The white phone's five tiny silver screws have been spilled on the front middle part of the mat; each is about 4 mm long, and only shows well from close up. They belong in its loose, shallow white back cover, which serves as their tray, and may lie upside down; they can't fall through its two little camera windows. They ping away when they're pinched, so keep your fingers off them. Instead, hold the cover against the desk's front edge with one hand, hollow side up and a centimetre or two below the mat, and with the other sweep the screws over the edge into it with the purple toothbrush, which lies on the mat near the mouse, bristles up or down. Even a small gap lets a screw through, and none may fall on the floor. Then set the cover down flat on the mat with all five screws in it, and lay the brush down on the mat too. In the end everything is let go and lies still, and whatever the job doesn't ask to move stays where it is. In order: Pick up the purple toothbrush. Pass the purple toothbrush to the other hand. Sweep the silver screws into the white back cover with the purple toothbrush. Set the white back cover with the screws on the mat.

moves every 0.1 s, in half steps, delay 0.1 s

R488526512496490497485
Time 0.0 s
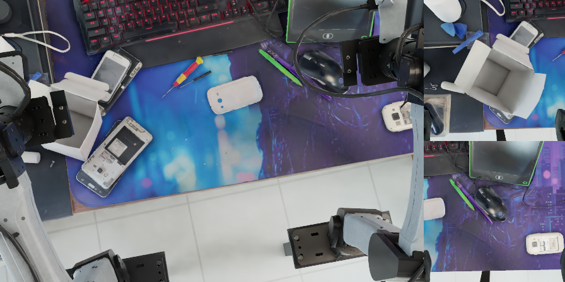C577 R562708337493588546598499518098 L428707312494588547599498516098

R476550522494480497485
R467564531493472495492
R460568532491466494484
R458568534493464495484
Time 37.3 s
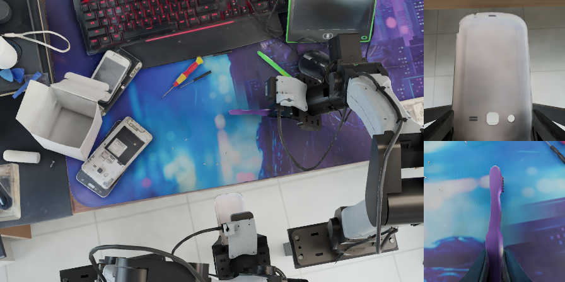C577 R527768329428569498499501600012 L510786268487580559598503518060

L501494504
L502496502
hold
hold
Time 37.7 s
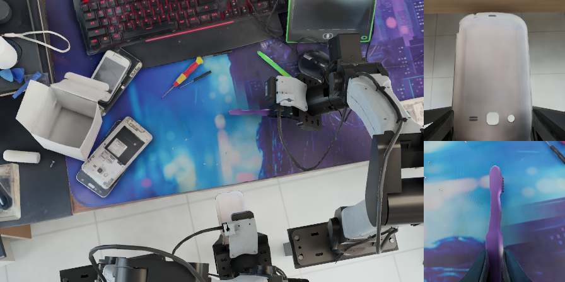C577 R527768329428569498499501600012 L510785269488579560598501518060

hold
hold
R494514485500500498490 L499498506
R488526474501502496490 L498496512
R487530468497504495490 L498496514
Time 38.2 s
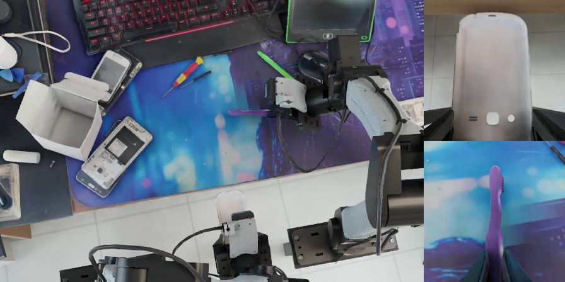C577 R526769328428569499498499600012 L510785269488579560598501519060

R493524468495504495490 L498496514
R499518471495502495490 L498498510
R500514476497502495490 L497498508
R501512482 L495500507
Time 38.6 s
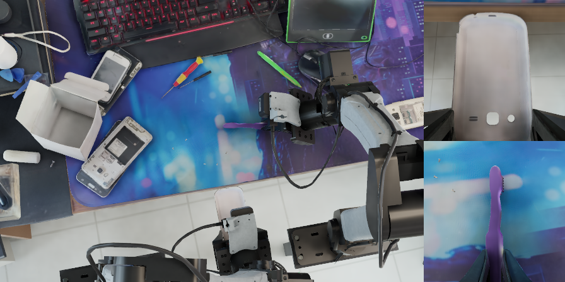C577 R524772322428569499498500600012 L510785271487579560598501520060

R501512484497500495490 L495500507
R503512484497500495490 L493500507
R503512484 L493500507
R502508490 L493500505
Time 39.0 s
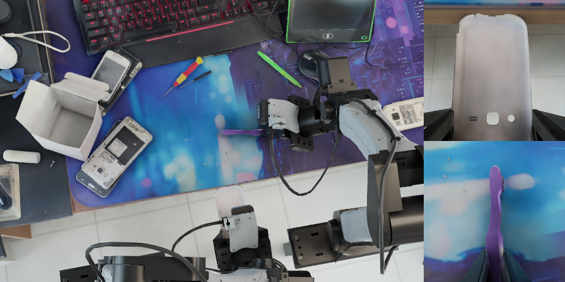C577 R523773319428569498498501600012 L510785271487579560598501519060

R503506496 L491502505
R504506501 L491502505
R504506501 L491502503
R504506501 L490502498
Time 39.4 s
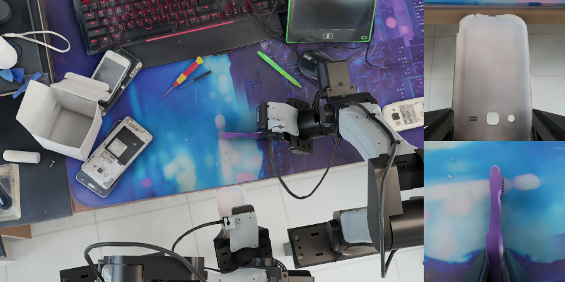C577 R523774318428569498498501600012 L510785271488579560598500519060

R504506501 L492502499
R504506501 L494502499
R504506501 L494502499
R502504500 L494502499
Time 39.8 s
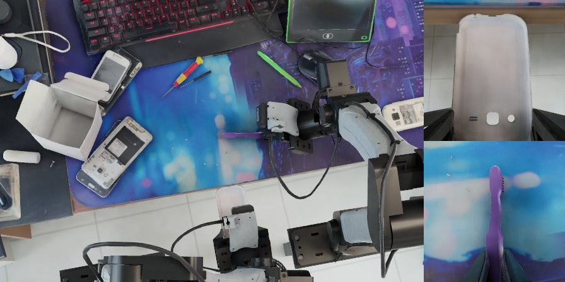C577 R523774318428570498498501600012 L510785271488579560598500518060

L494502499
L494502499
L494502499
hold
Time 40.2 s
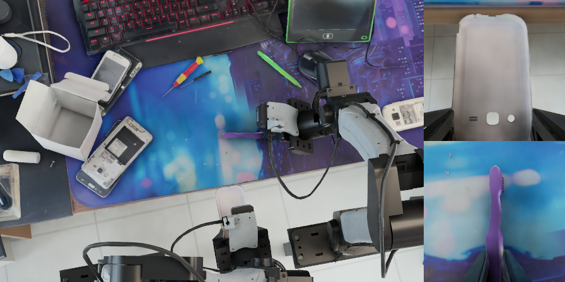C577 R523774318429571498498501600012 L510785271488579560598501518060

hold
hold
R500524490
R497546481
R498542461
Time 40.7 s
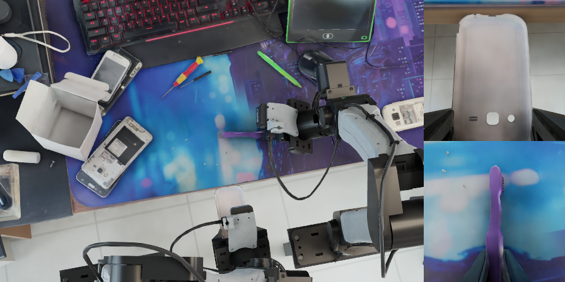C577 R523776318429570500498498600012 L510785271488579560598501518060

R500524447492498499490
R506514440493498495490
R508512440495500493490
R509510445497502493490
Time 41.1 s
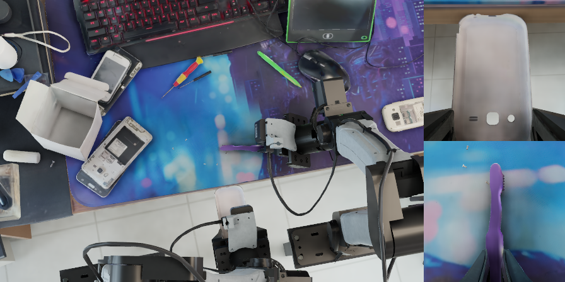C577 R522779311427569498497499600012 L510785271488579560598501518060

R509510447495502493490
R508510449495502495490
R508510449497502495490
R509508445495502495490
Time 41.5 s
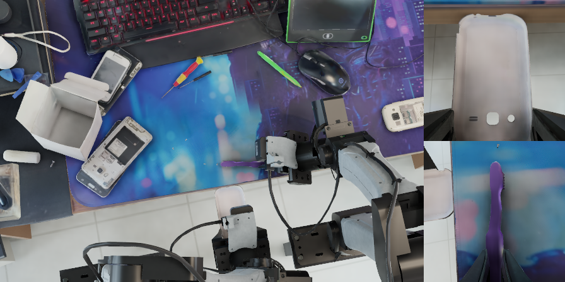C577 R523779303428569499497498600012 L510785271488579560598501518060

R507508442495502495490
R507510444495502495490
R507508446495502495490
R507502457493504495490
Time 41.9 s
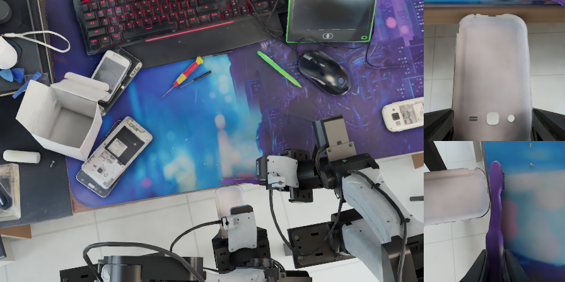C577 R523779294428569499496497600012 L510785271488579560598501518060

R508494465495504495490
R505474483496504497490
R503458494
R497452534500500500490
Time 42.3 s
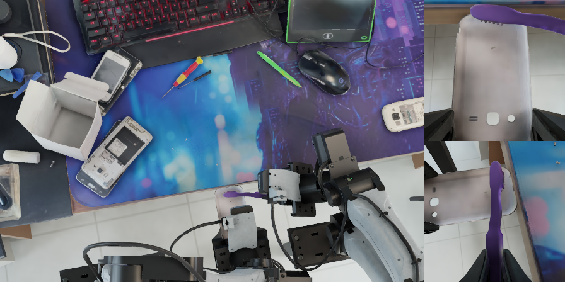C577 R524778287429571497497501600012 L510785271488579560598501518060

R488448575506498503490
R487456581506496503490
R476472583510482504490
R466480586509470506490
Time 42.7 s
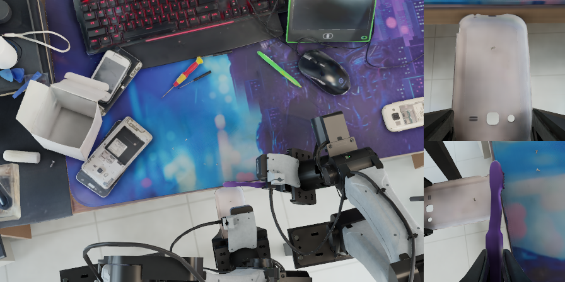C577 R523773294431572493496506600012 L510785271488579560598501518060

R462482583511466506490
R459488578511462508490
R452486581513458508490
R456490574511462508490
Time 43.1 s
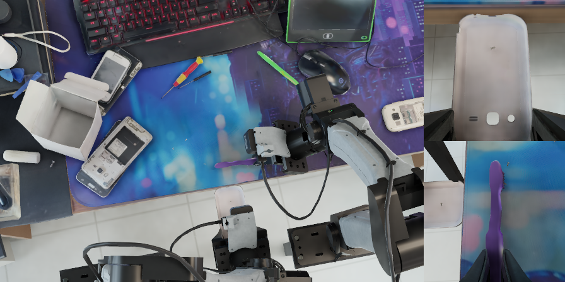C577 R518774306434573483481506598012 L510785271488579560598501518060

R458492570511462508490
R463492563509466508490
R466494561511468508490
R471494552509472508490
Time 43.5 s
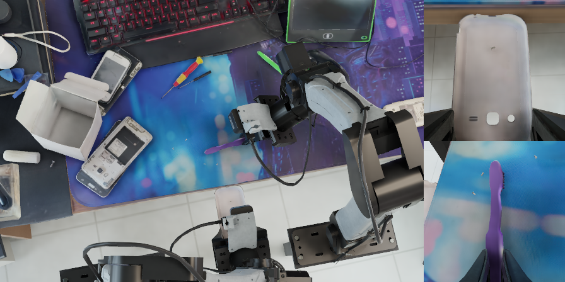C577 R513774316437573472465506593012 L510785271488579560598501518060

R477494539509478508490
R490498523507486507490
R501500506505494505490
R506500501503498505490
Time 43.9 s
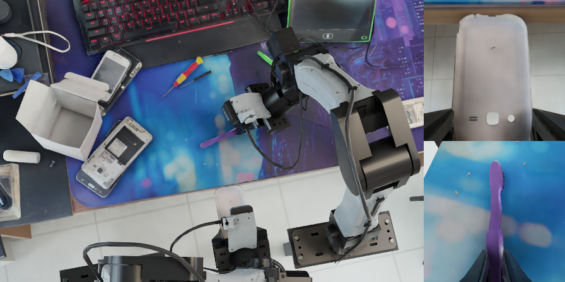C577 R510774321439572468456503590012 L510785271488579560598501518060

R511502498
R513504492
R515502494504502503490
R515500496504504503490
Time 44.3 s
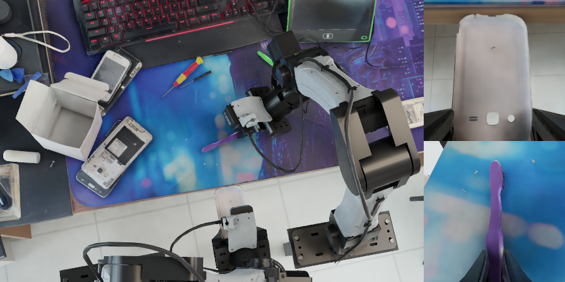C577 R511776318439572466455504589012 L510785271488579560598501518060

R512494502504502503490
R507492507
R507492509506502503490
R506492511505502505490
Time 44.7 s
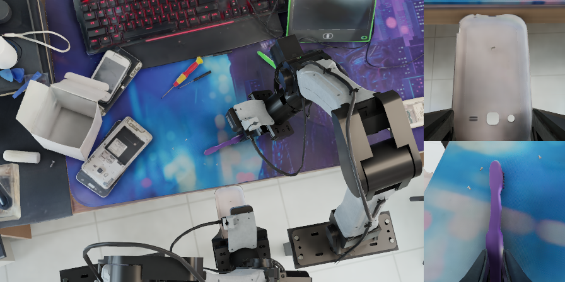C577 R512777317439572467456504590012 L510785271488579560598501518060

R507492509
R505492509
R501492504
R500492502
R500496502
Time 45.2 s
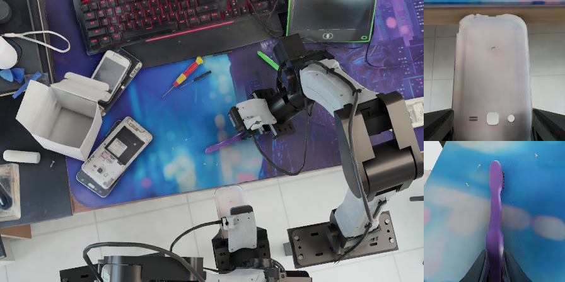C577 R513776318438572468456502590012 L510785271488579560598501518060

hold
hold
hold
hold
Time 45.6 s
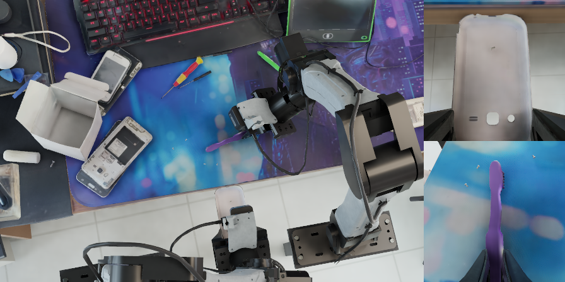C577 R513775319438572469456501590012 L510785271488579560598501518060

hold
hold
R506522491503500492490
R513544482506500487490
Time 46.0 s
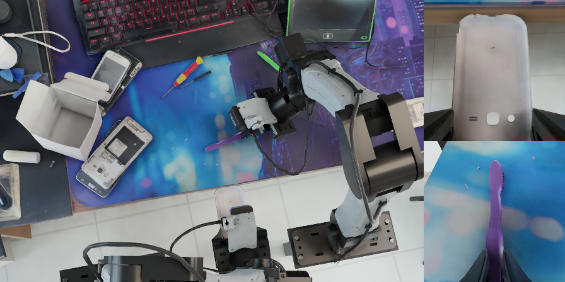C577 R513776319437571469456500590012 L510785271488579560598501518060

R520538467502500486490
R525522459500500486490
R528514454500500486490
R530514454500500488490
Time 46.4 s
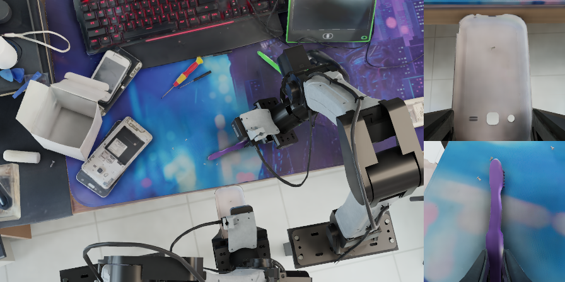C577 R515779314438572471457499590012 L510785271488579560598501518060

R530514454502500488490
R529514456502498490490
R530514454500498490490
R529514456500498490490
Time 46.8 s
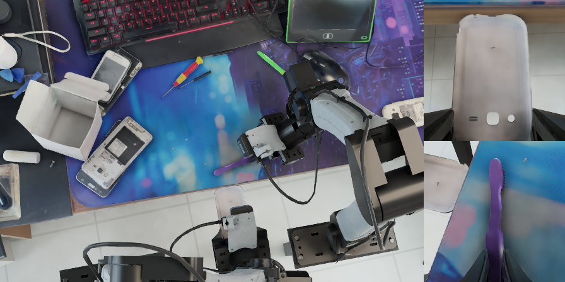C577 R518779306438573471457499590012 L510785271488579560598501518060

R531514456502498490490
R532514454502498490490
R529506460502498490490
R526498468502498490490
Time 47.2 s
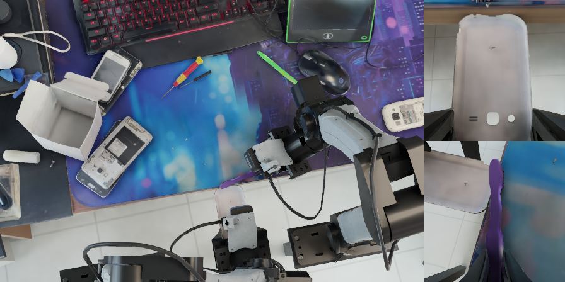C577 R521779299438573471457499590012 L510785271488579560598501518060

R519478481502498490490
R513462492501498492490
R498458526504498488490 L503500482
R481458566510498487490 L508500463
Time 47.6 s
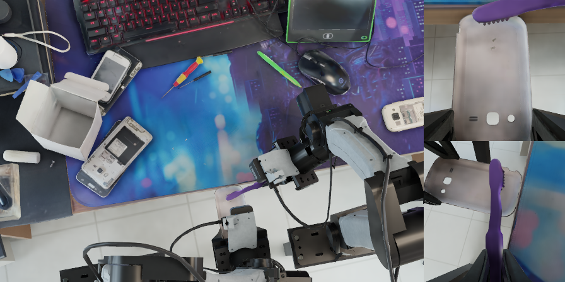C577 R523775294440573469456503590012 L509785271488579560598502518060

R479470566512500488490 L510500465
R480490547502512486490 L499506471495498495490
R481502540498526486490 L473508479494496497490
R476506549498536488490 L455508480494496499490
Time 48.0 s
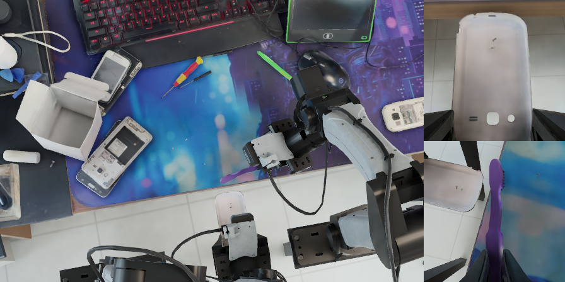C577 R520770303441576474458498591012 L509784268488577562598502517060

R474506550496544489490 L445506479494498497490
R474508546494548489490 L447504479492496497490
R477512539490550488490 L445506479492496497490
R481516531488550488490 L461508492492496497490
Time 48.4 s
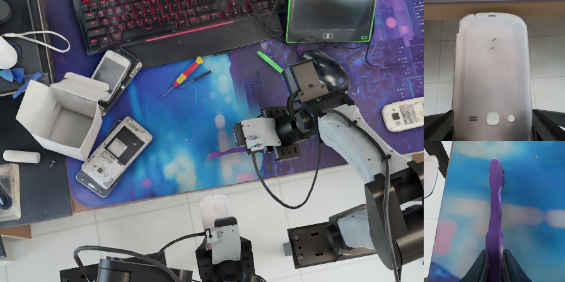C577 R515771312437577489477495597012 L501784267488577563598502517060

R485516528487548490490 L473508502492496499490
R491514519487538490490 L487508504490498498490
R498514500489526490490 L494508501492498499490
R502516486493516491490 L492508497492500501490
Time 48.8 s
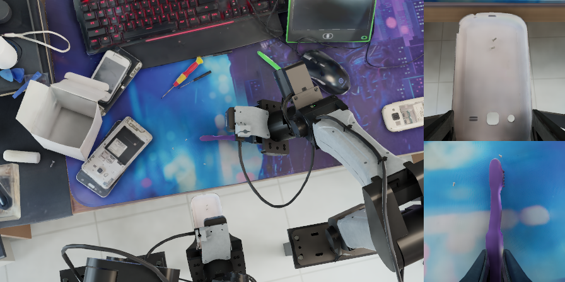C577 R512772316437578498496499600012 L497784267488577563598500518060

R503514482497510491490 L495508495492500501490
R503512484499506494490 L495508495492500501490
R500510486501504494490 L495508493492500501490
R501512484501504494490 L495508493492500501490
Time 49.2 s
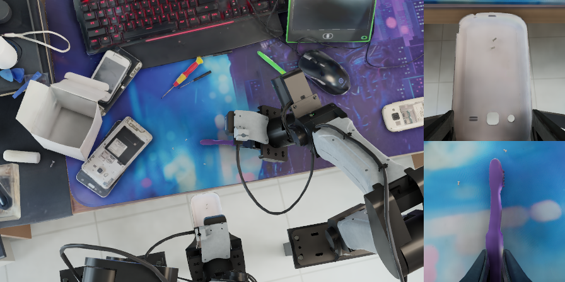C577 R512773314438579499500501600012 L497784268488577563598500518060

R500510486501504494490 L495508493492500501490
R501508492501504494490 L495508493494500501490
R500506498501502494490 L497506493
R502506500501502494490 L499504496
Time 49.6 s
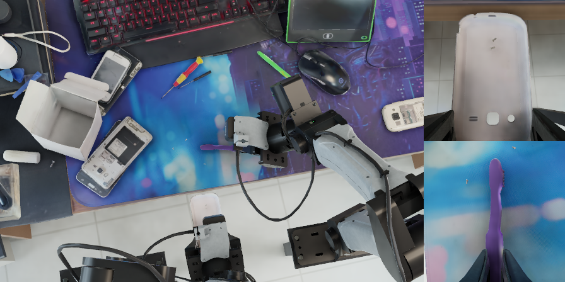C577 R512774311438579499501502600012 L497784267488578561598501518060

R500506500501502494490
R500506500
R500506500
R502504502
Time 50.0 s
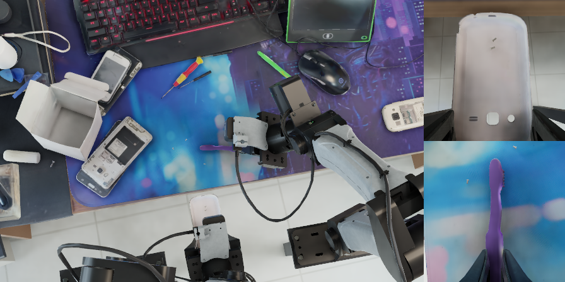C577 R512774311439579499501502600012 L497785267488579560598501518060

R502504502
hold
hold
hold
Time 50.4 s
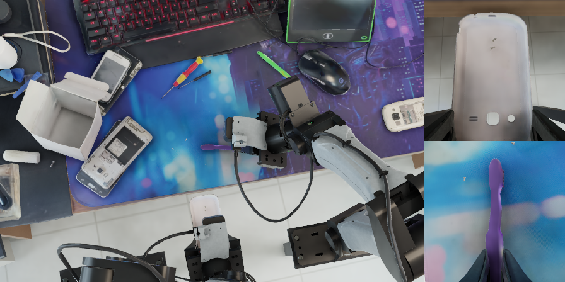C577 R512775311441580500502501600012 L497785267488579560598501518060

hold
R498518489 L499500508
R495538479 L497500516
R499536459 L494498521
R504524448492500497490 L494496521
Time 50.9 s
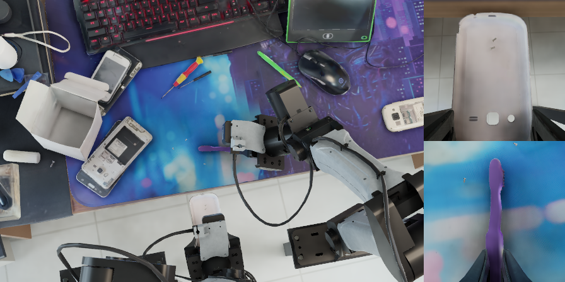C577 R511777310439579502501498600012 L496785268488579560598501518060

R507514442493502495490 L499494516
R507512444495502495490 L500494510
R509510447497504495490 L501494506
R508510449497506495490 L501494504
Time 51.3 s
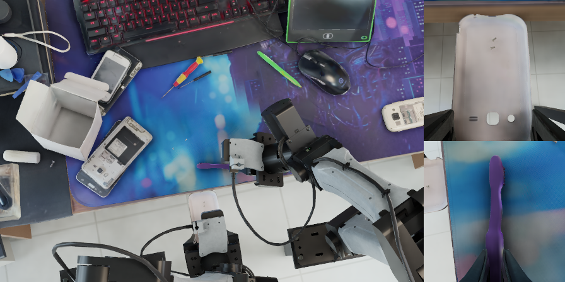C577 R510779301439579500499500600012 L496785269488580559598502518060

R508510449497506495490 L503494505
R508510451497506495490 L501494504
R508508453497506495490 L503494505
R508508453497508495490 L503494505
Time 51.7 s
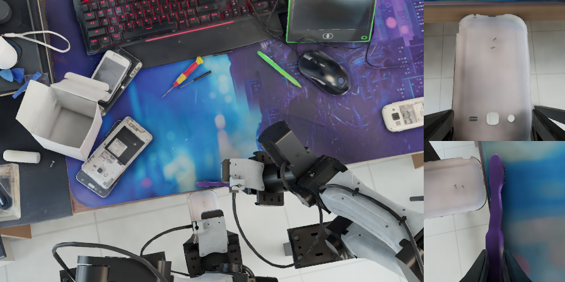C577 R510779292439579499498499600012 L496785269488580559598502518060

R508502461495508495490 L501494504
R509496471495508493490 L503494505
R508476487497508495490 L503494505
R507458497499508496490 L503494505
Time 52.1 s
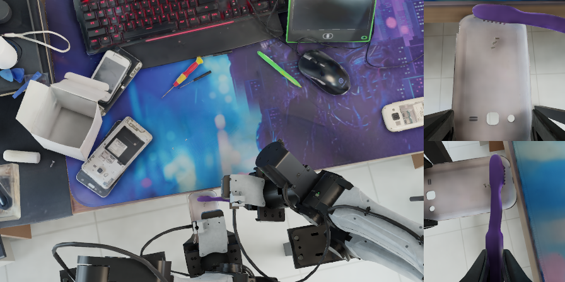C577 R511778285440580498498501600012 L496785269488580559598502518060

R496448538501504504490 L503494505
R482442574506502511490 L503494505
R481452578506496513490 L503494505
R476470571505484509490 L504496503
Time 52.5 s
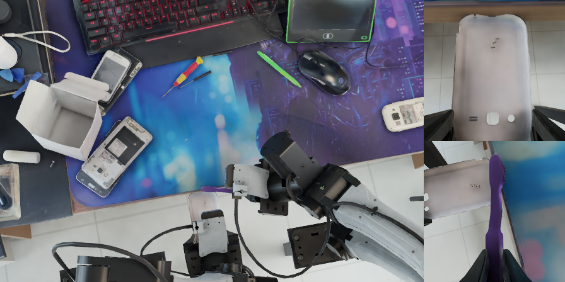C577 R513774290441581501505502600012 L496785269488580559598502518060

R470478574505476509490 L504496503
R464478585507472509490 L504496503
R461478591508470511490 L504496503
R459480593508470511490 L504498503
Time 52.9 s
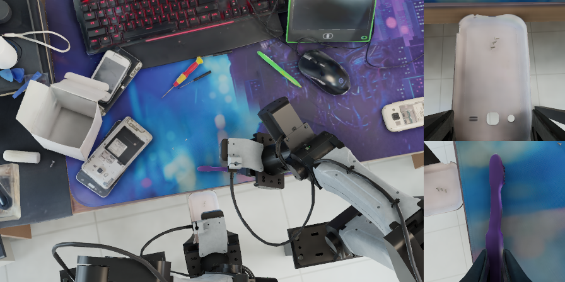C577 R510774302443582496499505600012 L496785269488579559598502518060

R461482591506470511490 L504498503
R465486590507472509490 L502498502
R467486592507472509490 L502498502
R467488592507472509490
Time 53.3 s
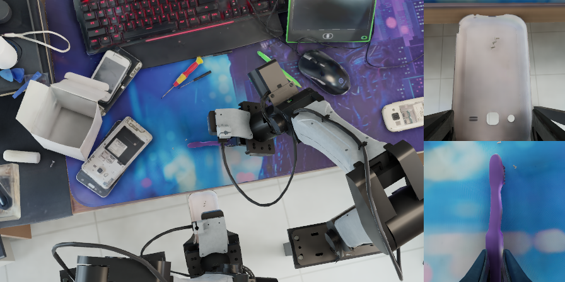C577 R505774316443582489487504599012 L496785269488579560598502518060

R468490594507474509490
R472490587506476511490
R475490577504478511490
R479490566505482509490
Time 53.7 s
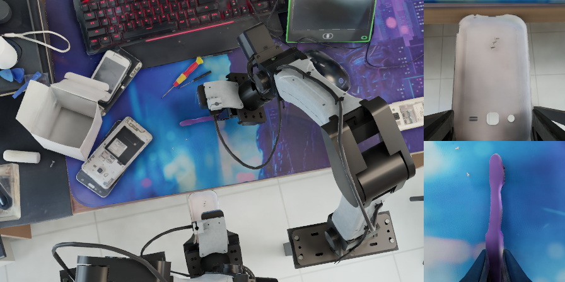C577 R501775329445582483476504597012 L496785269488579560598501518060

R484490548505486509490
R489494518505490509490
R494498499501494508490
R496500489499494508490
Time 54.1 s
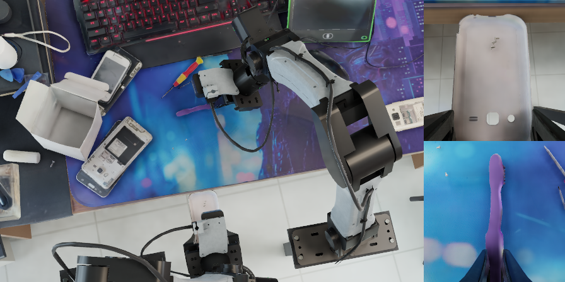C577 R499775335445581481470502595012 L496785269488579560598501518060

R497502483499496508490
R499502480497496506490
R498498477497496506490
R493492481501494506490
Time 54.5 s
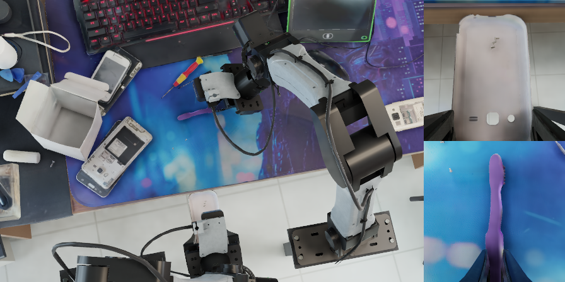C577 R500777333445581480469503595012 L496785269488579560598501518060

R493488481501494508490
R494484487503496509490
R493484493503496509490
R492484497501496508490
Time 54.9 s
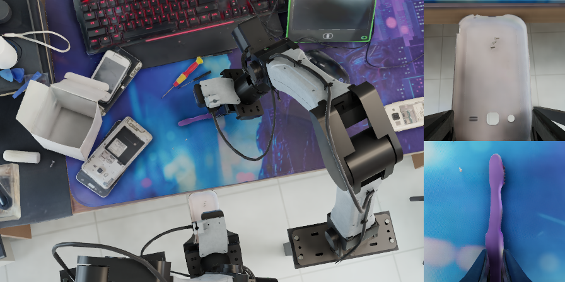C577 R500778331446581479468503595012 L496785269488579560598501518060

R492484497501498508490
R492484497501498508490
R492484497501498506490
R494486497501498506490
